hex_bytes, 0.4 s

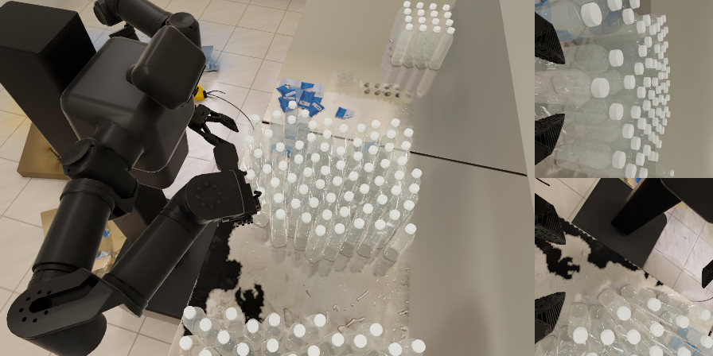R -81 819 432, -11 93 36, 96 0 27, 57. L -117 971 807, 86 34 -37, -39 0 -92, 59. Camera 1148, 0 84 55, 100 0 0

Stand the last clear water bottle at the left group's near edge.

80080080080080080062E8247FA7AE8018018005DB
